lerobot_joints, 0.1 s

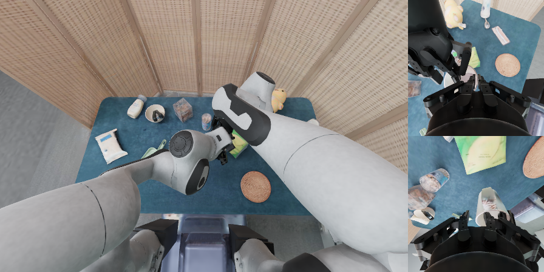R joints 16 9 -3 -121 31 117 9, 488 -45 213, -25 40 -88, -85 -52 0, 38. L joints 86 8 -123 -149 -20 170 -4, 422 -78 215, 25 -40 -88, -85 -52 0, 7. Camera 213 -18 869, 39 4 -92, 7 -100 -1
{"right_j1.pos": 15.6, "right_j2.pos": 9.4, "right_j3.pos": -3.0, "right_j4.pos": -121.2, "right_j5.pos": 30.7, "right_j6.pos": 117.0, "right_j7.pos": 8.6, "right_grip.pos": 45, "left_j1.pos": 85.7, "left_j2.pos": 8.3, "left_j3.pos": -123.0, "left_j4.pos": -149.0, "left_j5.pos": -19.6, "left_j6.pos": 169.8, "left_j7.pos": -4.2, "left_grip.pos": 9}

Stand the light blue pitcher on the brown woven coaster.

{"right_j1.pos": 15.4, "right_j2.pos": 9.4, "right_j3.pos": -2.9, "right_j4.pos": -121.2, "right_j5.pos": 30.7, "right_j6.pos": 117.0, "right_j7.pos": 8.6, "right_grip.pos": 40, "left_j1.pos": 85.7, "left_j2.pos": 8.3, "left_j3.pos": -123.0, "left_j4.pos": -149.0, "left_j5.pos": -19.6, "left_j6.pos": 169.8, "left_j7.pos": -4.2, "left_grip.pos": 0}
